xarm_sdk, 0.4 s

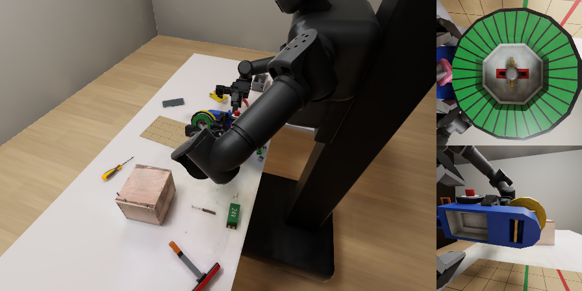R 252 -90 183, -5 100 -6, 0 -6 -100, 102. L 266 -14 171, -6 -95 -30, 7 -30 95, 80. Camera 57 743 851, 21 -65 -73, -95 -31 0
right.set_servo_cartesian([252.3, -90.0, 182.7, -93.2, -0.1, 2.8])
right.set_gripper_position(812)
left.set_servo_cartesian([265.6, -13.8, 171.0, 107.6, 5.1, -2.1])
left.set_gripper_position(639)

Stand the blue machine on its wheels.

right.set_servo_cartesian([250.2, -80.7, 190.2, -90.1, 7.2, -1.9])
right.set_gripper_position(816)
left.set_servo_cartesian([256.4, -17.3, 187.9, 94.0, 7.0, -1.9])
left.set_gripper_position(309)
